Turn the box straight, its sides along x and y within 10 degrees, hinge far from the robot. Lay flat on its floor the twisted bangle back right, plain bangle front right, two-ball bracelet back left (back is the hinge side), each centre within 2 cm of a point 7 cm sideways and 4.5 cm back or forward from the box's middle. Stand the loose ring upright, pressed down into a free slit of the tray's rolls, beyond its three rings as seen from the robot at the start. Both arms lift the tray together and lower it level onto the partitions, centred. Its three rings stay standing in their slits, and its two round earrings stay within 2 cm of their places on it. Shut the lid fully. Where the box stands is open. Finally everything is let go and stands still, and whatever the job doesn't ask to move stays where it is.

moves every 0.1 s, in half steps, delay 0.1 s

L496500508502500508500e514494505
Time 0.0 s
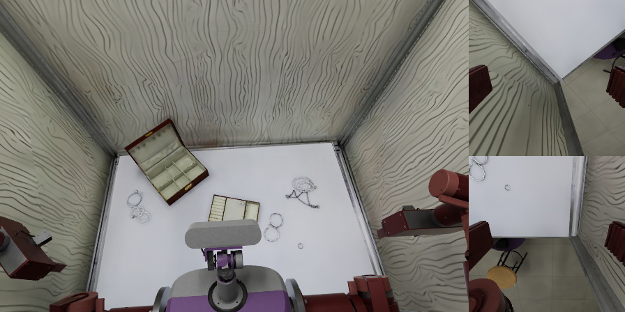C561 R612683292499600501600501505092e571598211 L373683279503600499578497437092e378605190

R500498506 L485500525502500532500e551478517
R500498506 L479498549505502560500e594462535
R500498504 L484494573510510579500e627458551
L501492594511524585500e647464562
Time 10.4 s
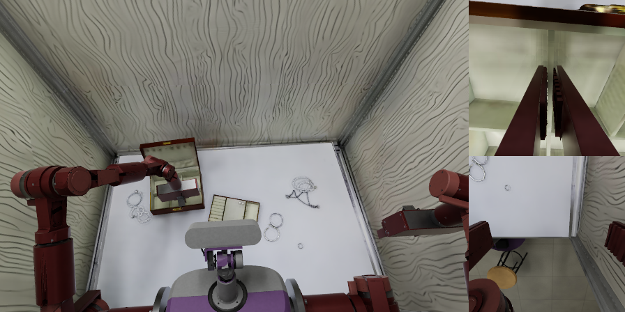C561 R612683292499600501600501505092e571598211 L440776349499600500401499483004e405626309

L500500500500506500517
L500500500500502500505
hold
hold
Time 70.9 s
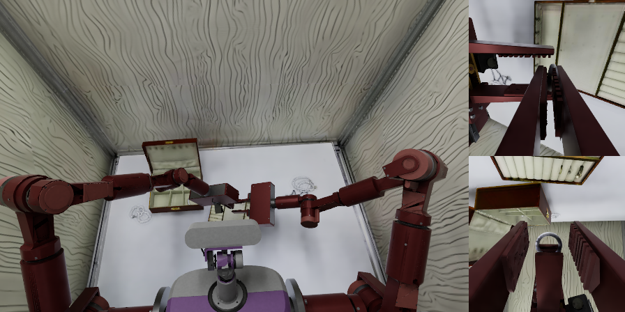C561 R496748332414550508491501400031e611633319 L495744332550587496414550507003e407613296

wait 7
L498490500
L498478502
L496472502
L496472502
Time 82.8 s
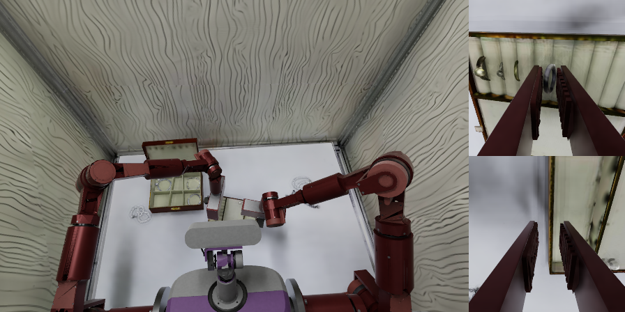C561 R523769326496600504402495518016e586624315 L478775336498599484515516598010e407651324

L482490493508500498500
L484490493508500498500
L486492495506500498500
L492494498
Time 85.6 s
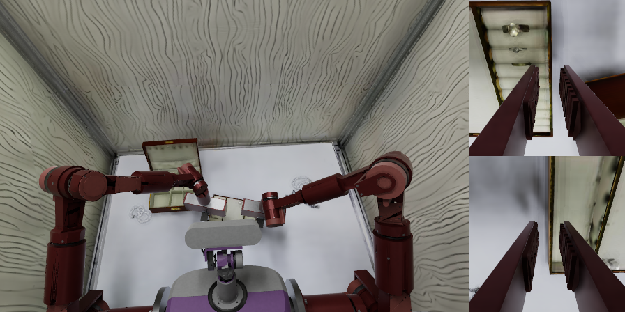C561 R523769326496600504402495518016e585623314 L470770331500600500402500519015e416624307

L500494500
L500494500
L500496502
L500496500
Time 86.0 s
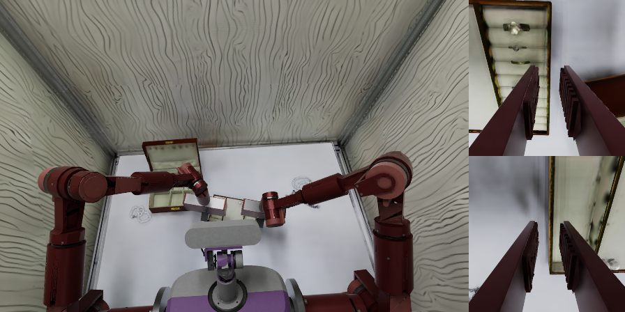C561 R523769326496600504402495518016e585623314 L469770332500600500401500517015e416623306

L500494500
Le490504505
Le492504506
hold
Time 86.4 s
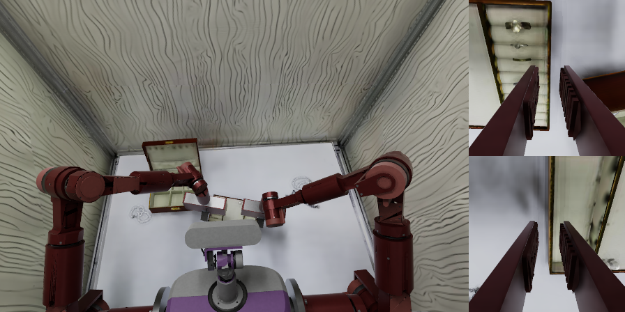C561 R523769326496600504402495518016e585623314 L469768332500600501401500517015e415623306

hold
hold
L500500498500502500500e500502502
L504502498498512500500e498504504
L506502496498524500500e495510510
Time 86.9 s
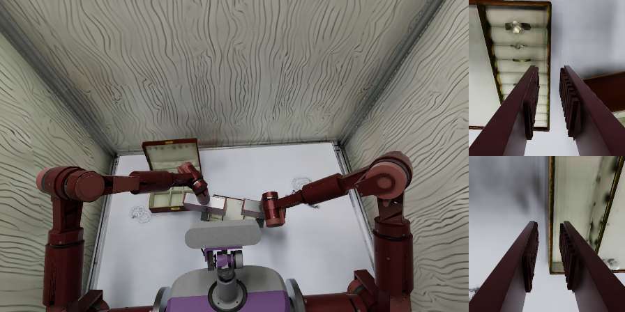C561 R523769326496600504402495518016e585623314 L469768332500600500402500519015e415624306

L508502494498532500500e491512514
L510504495498542500500e489516515
L512504495498550500500e487520519
L512504497498554500500e485524521
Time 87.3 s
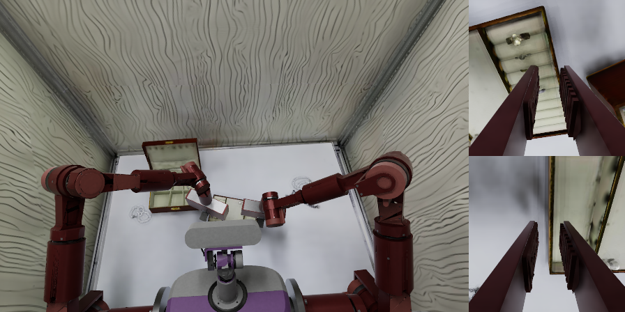C561 R523769326496600504402495518016e585623314 L471769331500600499411500546015e413627309

L514504499498558498500e485526523
L514504501498560498500e483526523
L512502505500562498500e483528523
L512502507500562498500e483530523
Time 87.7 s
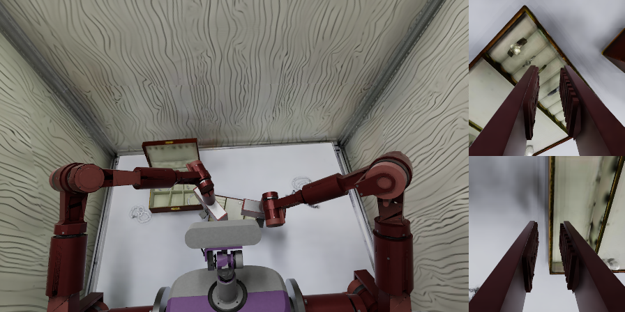C561 R523769326496600504402495518016e585623314 L474770331500600498442502581015e410632314

L512502509500558498500e483530521
L509504511500554498500e485530519
L507504512502552500500e485528517
L505502514502546500500e487526515
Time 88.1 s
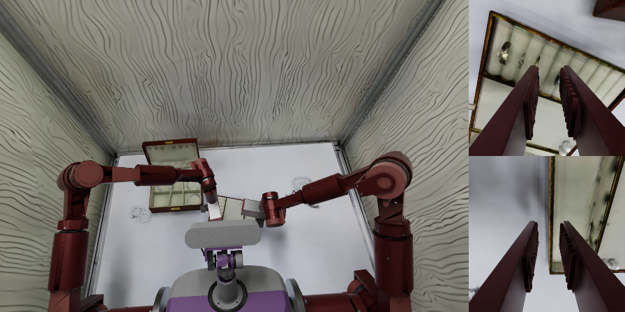C561 R523769326496600504402495518016e585623314 L476770333500600499483501599015e406638318

L505500512502540498500e487522513
L503502510502532498500e487518511
L502502508502522500500e494514508
L502500506500512500500e498508504
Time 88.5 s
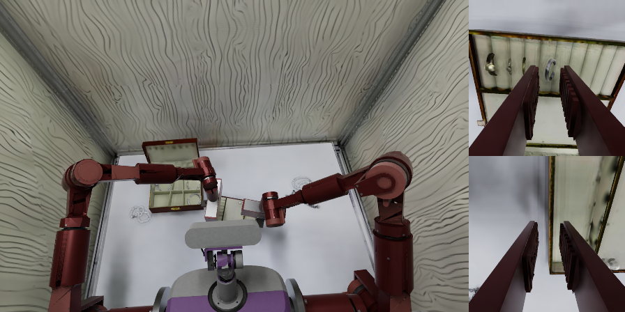C561 R523769326496600504402495518016e585623314 L477770336501600500511500599015e404642320

Le498504502
hold
hold
hold
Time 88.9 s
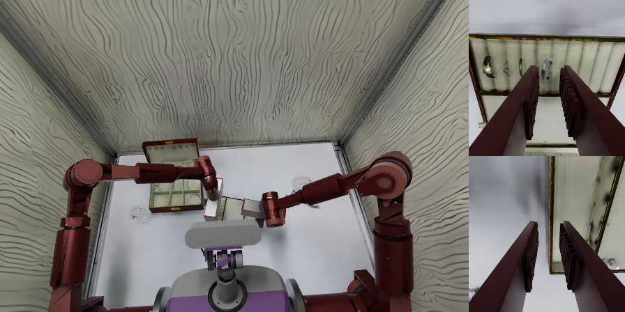C561 R523769326496600504402495518016e585623314 L477770336501600500515500599015e404643321

hold
L500504500500500500509
L500506500500500500509
L500506500
L500504500
L500504500
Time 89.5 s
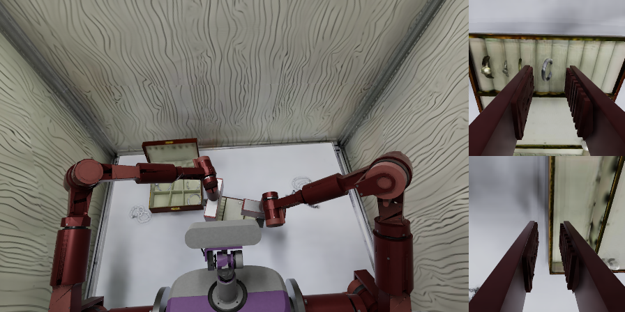C561 R523769326496600504402495518016e585623314 L477771336501600500515500599024e404644321

L500504500
L502504500
L502506500
L500506500
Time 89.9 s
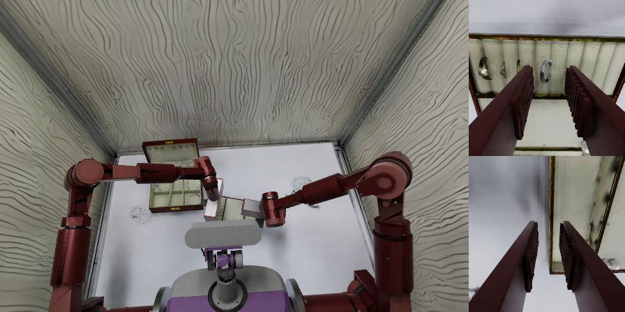C561 R523769326496600504402495518016e585623314 L477772337501600500515500599024e404644321

L500504500
L502504500
L502504500
L500504500
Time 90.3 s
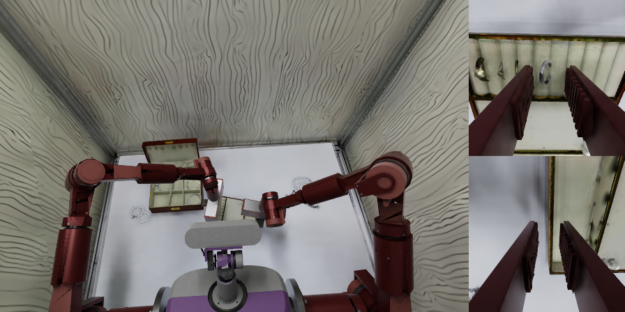C561 R523769326496600504402495518016e585623314 L477773337501600500515500599024e404645322

L500504500
L500502500500500500475
L500500500500500500475
hold
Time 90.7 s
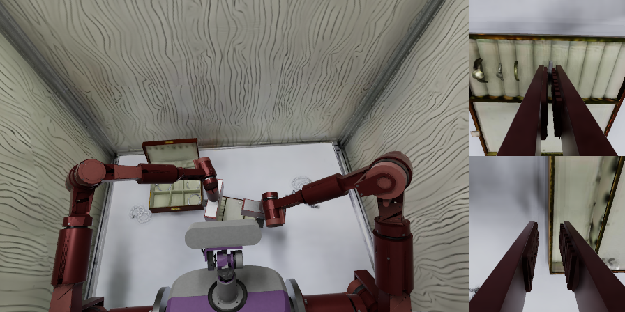C561 R523769326496600504402495518016e585623314 L477773337501600500515500599001e404645322

hold
hold
hold
hold
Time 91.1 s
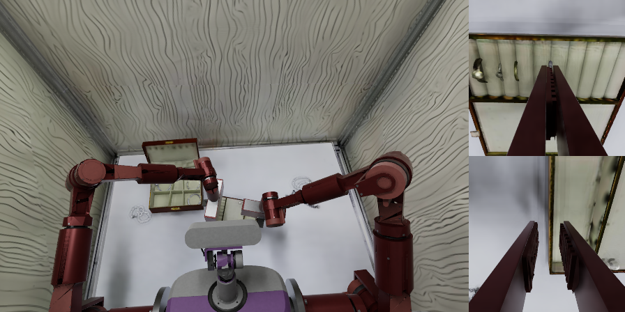C561 R523769326496600504402495518016e585623314 L477774337501600500515500599000e404645322

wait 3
L500504500
L500506500
L500506500
L500506500
L500500500
L500494500
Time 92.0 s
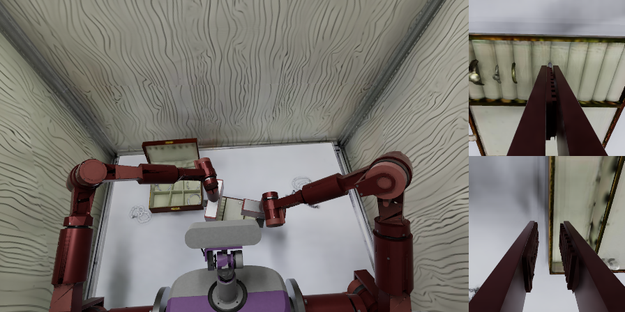C561 R523769326496600504402495518016e585623314 L477775337501600500515500599000e404646322

L492490496500500500514
L486488491500500500507
L484490493
L486492493
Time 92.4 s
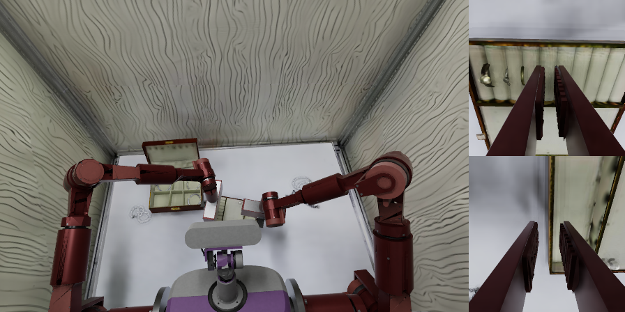C561 R523769326496600504402495518016e585623314 L476773335501600500515500599006e403644322

L488492495
L488494495
L488496495500500500505
L490496495500500500505
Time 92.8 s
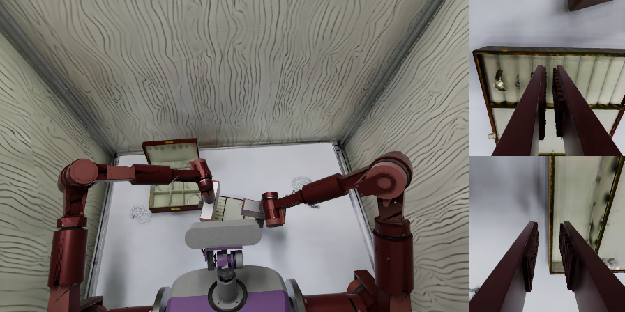C561 R523769326496600504402495518016e585623314 L473772334501600499515500599006e401643321

L492496496
L492498498
L492498498
L492498496
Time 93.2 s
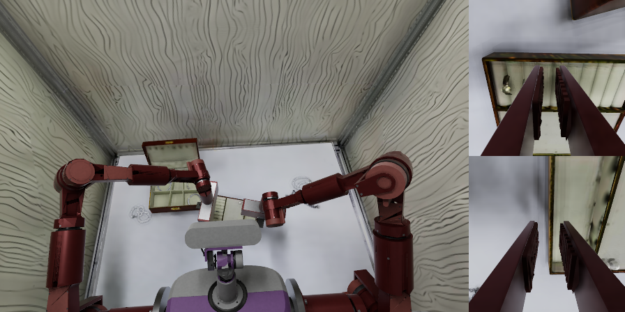C561 R523769326496600504402495518016e585623314 L472771333501600499515500599009e399642320

L492498498
L494498498
L496498498
L496498500
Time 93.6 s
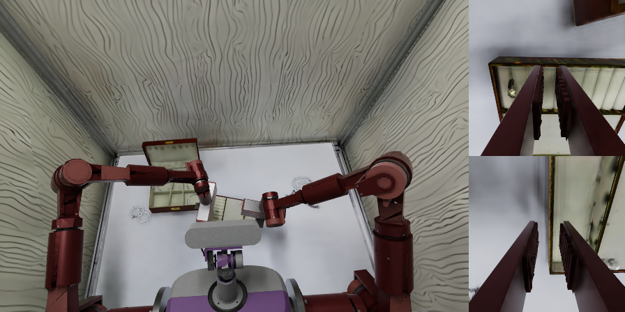C561 R523769326496600504402495518016e585623314 L470771332501600499515500599009e398641320

L496498498
L494500498
hold
L498500500500454500500
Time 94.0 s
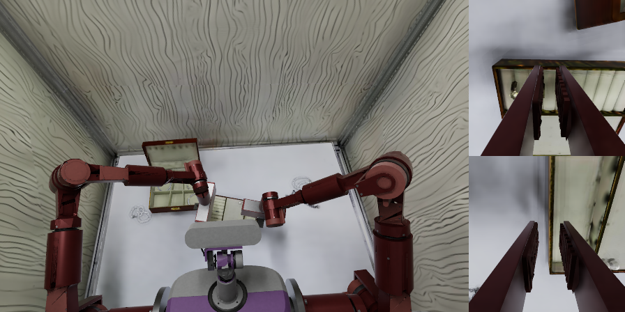C561 R523769326496600504402495518016e585623314 L469770332501600500515500599009e398640319

L500498500500410500500
L500498500500404500507
L500500502500404500507
L500498502502404502500
